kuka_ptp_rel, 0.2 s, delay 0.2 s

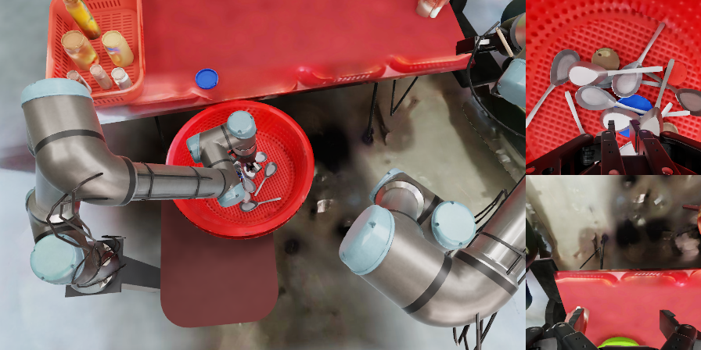R joints 45 -128 111 -94 -70 -42, 371 -549 422, 49 0 -87, -3 100 -1, 87. L joints 19 -59 111 -142 -90 -21, 309 18 -50, 0 0 -100, 76 65 0, 21. Camera -151 -7 1116, 34 -2 -94, -9 -100 -1

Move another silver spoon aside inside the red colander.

L: PTP_REL {A1 0.30, A2 0.45, A3 0.27, A4 -0.72, A5 -0.01, A6 1.24}
L: GRIP(20.7)
